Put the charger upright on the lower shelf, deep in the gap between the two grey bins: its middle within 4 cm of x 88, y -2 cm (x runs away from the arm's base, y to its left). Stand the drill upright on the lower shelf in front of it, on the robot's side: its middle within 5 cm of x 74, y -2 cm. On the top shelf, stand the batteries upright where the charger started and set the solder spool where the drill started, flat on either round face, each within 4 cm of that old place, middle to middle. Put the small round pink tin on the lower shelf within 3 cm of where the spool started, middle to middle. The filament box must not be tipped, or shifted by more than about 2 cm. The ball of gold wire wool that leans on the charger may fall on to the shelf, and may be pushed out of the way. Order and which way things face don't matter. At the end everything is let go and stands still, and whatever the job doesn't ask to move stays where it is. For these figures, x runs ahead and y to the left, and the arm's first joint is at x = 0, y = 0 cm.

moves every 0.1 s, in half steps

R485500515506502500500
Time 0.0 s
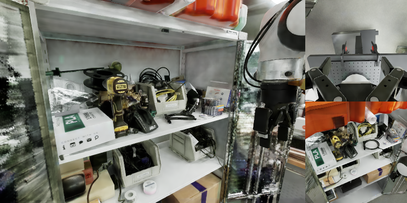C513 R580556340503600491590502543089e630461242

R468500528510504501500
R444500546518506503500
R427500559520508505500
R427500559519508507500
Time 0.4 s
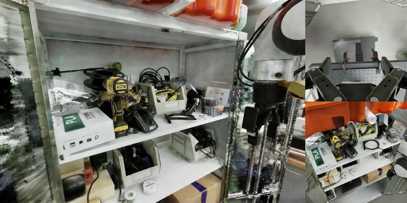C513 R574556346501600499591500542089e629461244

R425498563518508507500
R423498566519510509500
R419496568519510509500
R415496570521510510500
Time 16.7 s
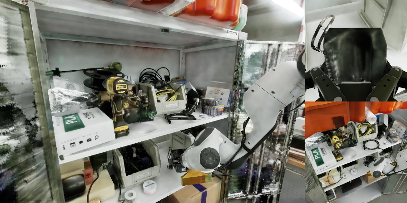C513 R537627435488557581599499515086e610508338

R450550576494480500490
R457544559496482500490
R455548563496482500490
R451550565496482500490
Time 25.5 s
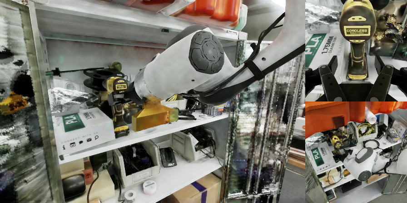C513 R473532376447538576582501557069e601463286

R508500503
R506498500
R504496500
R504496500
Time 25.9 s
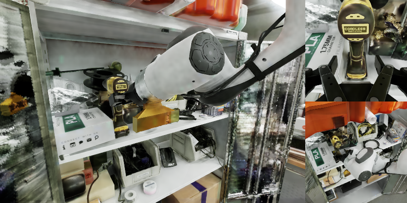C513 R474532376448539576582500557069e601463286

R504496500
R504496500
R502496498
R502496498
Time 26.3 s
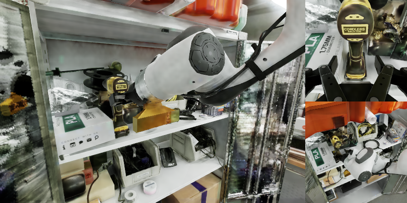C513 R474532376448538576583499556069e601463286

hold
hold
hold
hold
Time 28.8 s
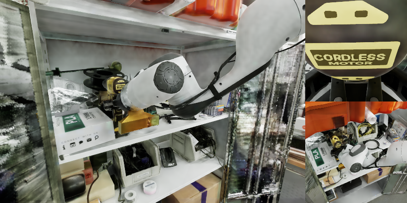C513 R461541395447537576582501557037e596477311

R498502504500500500462
R500502500498500500462
R500502500498500500462
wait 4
R504490498
R508476497
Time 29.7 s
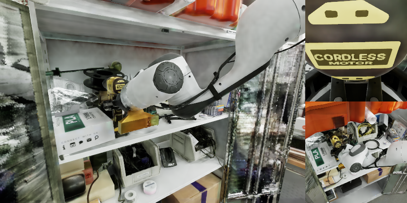C513 R461541395447537576582501557038e596477311

R512462495
R519448491
R517448493
R517448493
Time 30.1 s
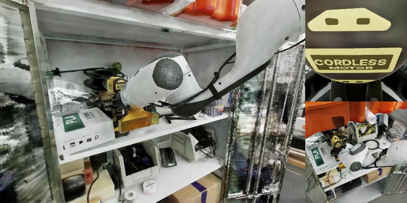C513 R461541395448540575582501557038e596477312

R517448493
R517448493
R517448493
R515448493
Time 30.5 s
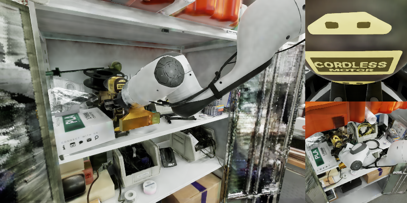C513 R462541395447541574582503557038e596477311

R513448493508500503490
R507448492510500501490
R500450496510500503490
R496458500508500503490
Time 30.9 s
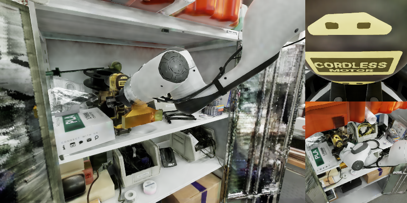C513 R463537394447539575582501557038e598475309

R496472502
R498488506
R499502508
R499508508
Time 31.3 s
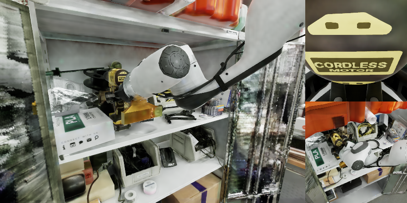C513 R463534393447538576582500557037e598473307

R500508506
R498506506
R494504504
R494504504
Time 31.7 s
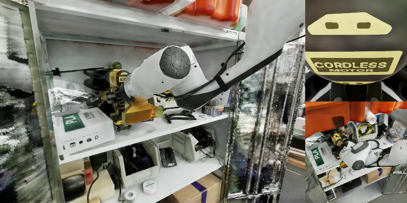C513 R464534394447538576582501557037e598473307

R494504504
R494502504
R494500502
R494496502
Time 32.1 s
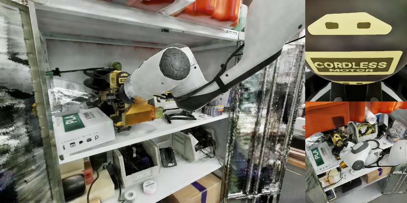C513 R464535394447539576582501557037e598474307

R494494502
R494494502
R494496502
R494498500
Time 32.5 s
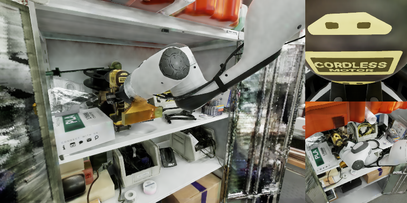C513 R463534394447538576582501557037e598474308

hold
hold
hold
hold
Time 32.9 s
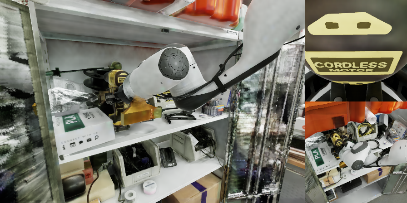C513 R463535394446538576582501557037e598474308

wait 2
R519494491502510500490
R536490479502518502490
R561484460504526502490
R583480442504534500490
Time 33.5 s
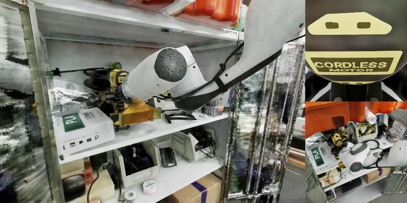C513 R464534393451536579586503552037e598473305

R591478439504534498490
R605474436506538496490
R617474439508540497490
R623476443508540497490
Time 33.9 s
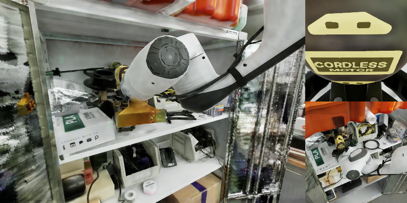C513 R473531385463536586593504538037e599466293

R629480443510542495490
R634484446510544495490
R634486448510544495490
R634496450509542493490
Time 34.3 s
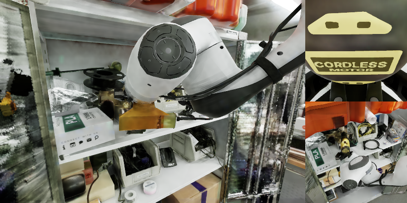C513 R485529377480534592598505520037e600461279

R636502454509542493490
R638508456507542492490
R615506470507532492490
R612516476505528492490
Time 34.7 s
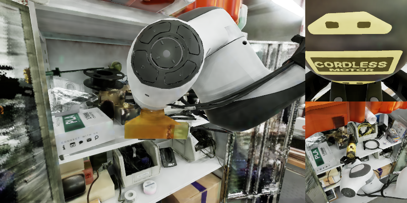C513 R497531370494535594600505505037e601460268

R614526480505528490490
R622538479503530490490
R606530484503526490490
R601538488501522490490
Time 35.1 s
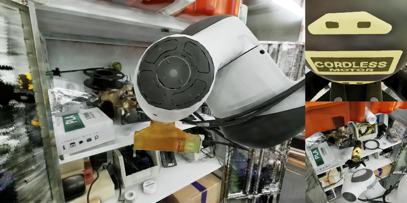C513 R506538367503536593600505495037e601459264

R599546491499520490490
R605556492499520492490
R593544495499518490490
R592550499499516490490
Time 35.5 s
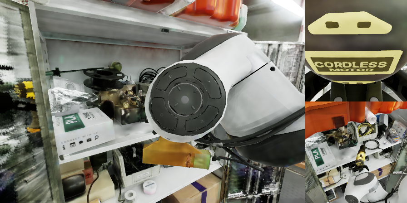C513 R513546365508540591599505489037e601459263

R592554503497514490490
R594566505495514492490
R584554508497512492490
R582564508495510492490
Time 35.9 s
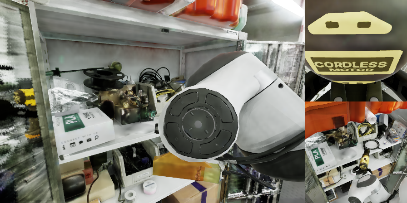C513 R521555364512542590599505484037e601459264

R577570510493510491490
R579582510493508491490
R569566511493506491490
R572572509493506491490
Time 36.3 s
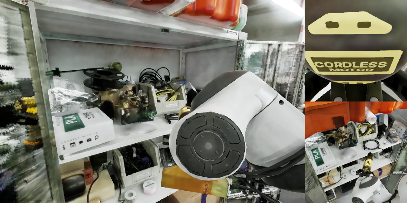C513 R527565364515546588598505481037e601459268

R574574508492506493490
R578584506490506493490
R570568505493506491490
R572574503491506491490
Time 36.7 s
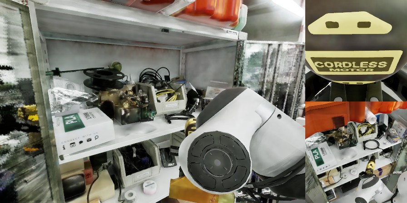C513 R532575365517549585597505478037e601460275

R574576504490506493490
R578584502490506493490
R572570501493504491490
R572574505493504491490
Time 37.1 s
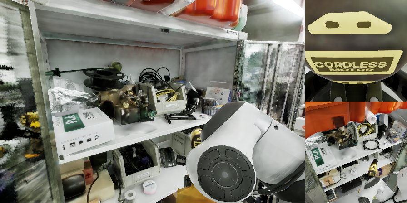C513 R538585366517553583597505476037e601462283

R569578511493504491490
R573586515493504491490
R568570509495504490490
R563570521497502490490
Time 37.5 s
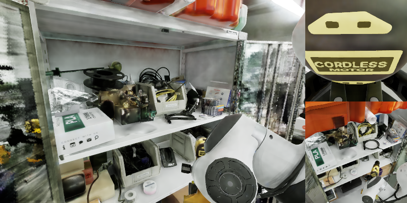C513 R543595369518556581597505475037e601465293

R554568532499500490490
R549572546499498490490e498538576
R542558533499500490490e498532558
R533552541501498488490
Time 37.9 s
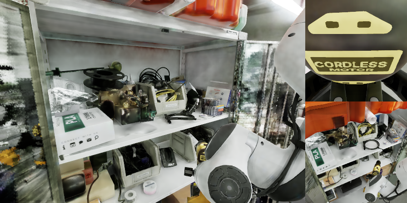C513 R547604377517556581597505476037e601470304

R520546548503494488490
R514542559507490488490
R515534541505492488490
R513530545505492488490
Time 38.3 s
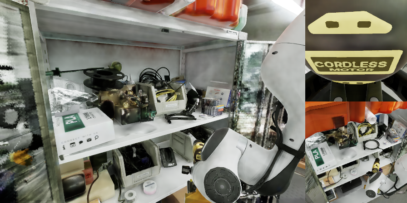C513 R546609388515553584598506479037e602476313

R507526547507490488490
R500522558509488487490
R505518540507490486490
R503518544507490486490
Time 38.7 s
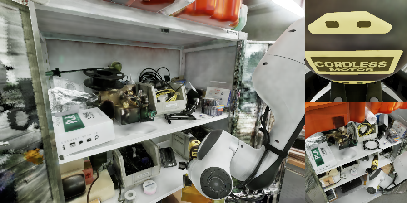C513 R544610399511549587598507484037e602481318

R500520548507488486490e507534535
R496520558509486485490e507540539
R501520540505490484490
R503524544503490484490
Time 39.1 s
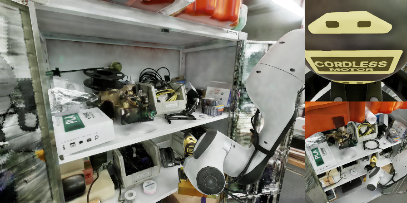C513 R541611411507543590599507489037e602487324

R502524548505488486490
R500524554505488486490
R500530552505488486490
R501536544501490486490
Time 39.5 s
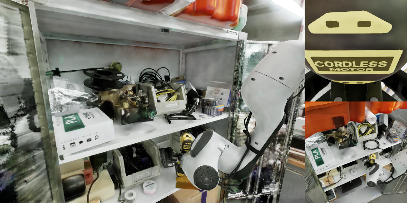C513 R539611421503538593600506494037e602492328

R502536522499490488490
R503542508495492488490e510530523
R502544498495492488490e510528521
R504548494493494489490
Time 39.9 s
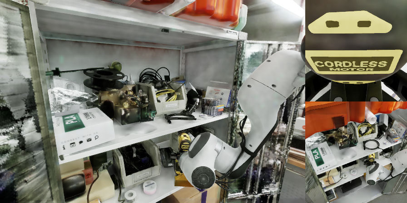C513 R538614429502535594600506496037e602498332

R509546491493496489490
R511544487493496489490
R511536481493496489490
R511534481493496489490
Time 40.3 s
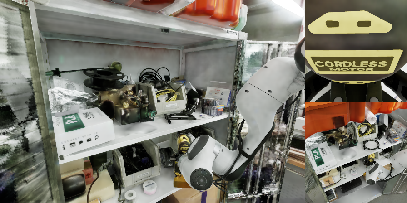C513 R538617431502535594600506496037e602502334

R511534481493496489490
R511534481493496489490
R513536481493494489490
R514534477493494487490
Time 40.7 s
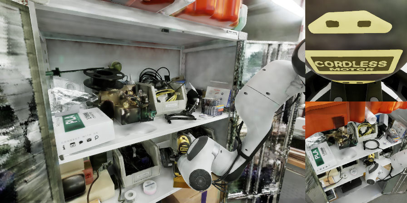C513 R537619432502535594600506496037e602504335

R512530475493494487490
R512526471493496489490
R510524469493496489490
R511524467493496489490
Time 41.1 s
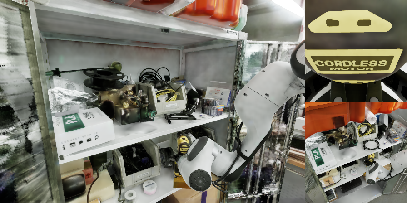C513 R538620433502535594600505496037e602505335

R511524467493496489490
R511524467493496491490
R510524469492496493490
R512522471492498495490
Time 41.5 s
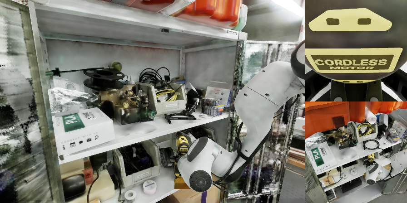C513 R537620432501535594600502498037e602505335

R514522473492500497490
R514522475492500499490
R514522479492502499490
R513520483494502500490
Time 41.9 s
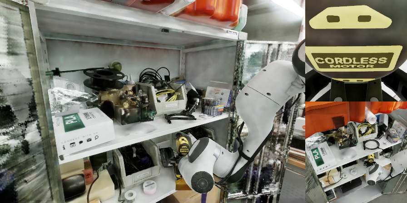C513 R538620430501535594600501499037e603504335

R511520487494502502490
R509520491494502502490
R507518492
R504518494
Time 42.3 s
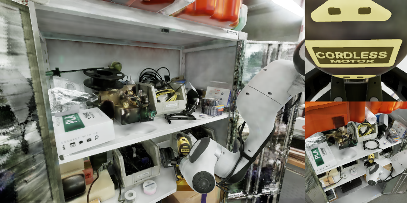C513 R539620430501536593600500499037e603503335

R504516494
R502516494
R502516494
R502514494496502502532
R502514494496502502532
R502512494496502502532
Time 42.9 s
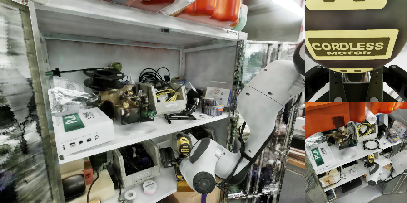C513 R539622428501538593600500498049e603503335

R500502502500500502525
R493490485502500502516
R491482463502500502507
R491472439
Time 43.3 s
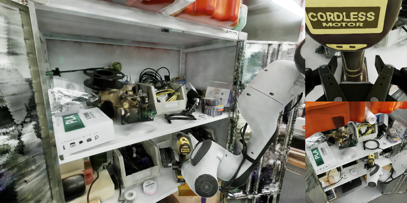C513 R540624424501540592600500499070e603502334

R490462423
R494458443508502501500
R486458441504498500500
R479460436502496502500e508462479
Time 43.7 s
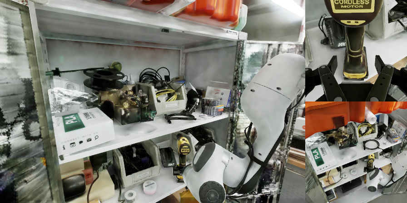C513 R539622412500542591600500500070e603497331

R479464454e511472485
R461470459492490501500
R444478466482482501500
R426484470472474498500
